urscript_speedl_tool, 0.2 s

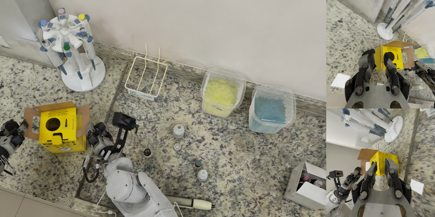R -213 983 349, -50 31 81, 56 83 3, 21. L -424 963 344, 19 48 86, 89 -45 6, 22. Camera 1146, 0 92 38, 100 0 0

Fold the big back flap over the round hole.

speedl(in_tool([0.015, -0.005, -0.016, 0.00, 0.00, 0.01]), a=5) # right
rq_move(209) # right
speedl(in_tool([0.084, 0.035, -0.003, 0.17, -0.51, 0.37]), a=5) # left
rq_move(209) # left
